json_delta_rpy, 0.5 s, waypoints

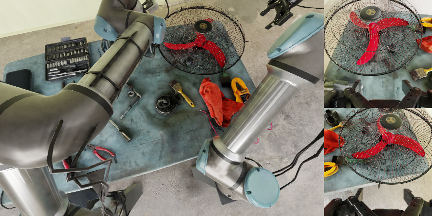R 664 -660 193, 8 40 -91, 98 -22 -1, 87. L 702 -103 188, 4 -42 -91, -100 -10 0, 88. Camera 148 4 757, 33 -8 -94, -25 -97 0

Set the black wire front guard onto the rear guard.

{"done": true}
